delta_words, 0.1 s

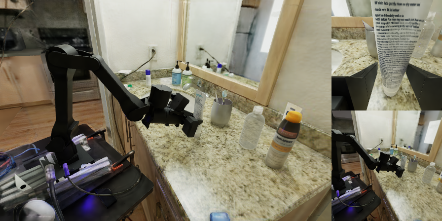R 124 312 545, 89 27 36, 37 -1 -93, 48. Camera 392, 1 46 89, 100 -2 0

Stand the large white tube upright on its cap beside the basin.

R left 1 down 1 tipaway 0 open 3
